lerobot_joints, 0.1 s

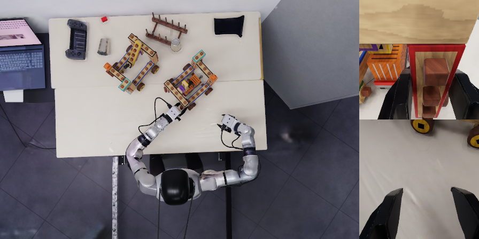R joints -30 -92 36 7 59 7 56, 280 -250 111, 39 59 -71, 84 -55 -1, 51. L joints -59 33 -51 6 -56 21 0, 377 -63 124, 57 -77 -28, -80 -60 1, 31. Camera 240 -24 1505, 5 -1 -100, -9 -100 0
{"right_j1.pos": -29.6, "right_j2.pos": -91.5, "right_j3.pos": 35.6, "right_j4.pos": 7.2, "right_j5.pos": 59.1, "right_j6.pos": 7.2, "right_j7.pos": 55.6, "right_grip.pos": 62, "left_j1.pos": -59.4, "left_j2.pos": 33.4, "left_j3.pos": -51.0, "left_j4.pos": 5.5, "left_j5.pos": -56.4, "left_j6.pos": 21.3, "left_j7.pos": -0.5, "left_grip.pos": 38}

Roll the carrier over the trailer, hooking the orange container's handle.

{"right_j1.pos": -29.6, "right_j2.pos": -91.5, "right_j3.pos": 35.6, "right_j4.pos": 7.2, "right_j5.pos": 59.1, "right_j6.pos": 7.2, "right_j7.pos": 55.6, "right_grip.pos": 63, "left_j1.pos": -60.4, "left_j2.pos": 30.9, "left_j3.pos": -51.5, "left_j4.pos": 9.3, "left_j5.pos": -55.0, "left_j6.pos": 20.0, "left_j7.pos": -0.9, "left_grip.pos": 0}
